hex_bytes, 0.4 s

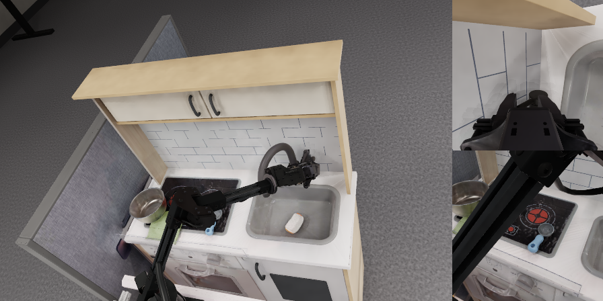R -26 816 656, 18 71 68, -20 70 -68, 29. Camera 952, -23 70 67, 95 31 0

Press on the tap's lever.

80580481C800800800766
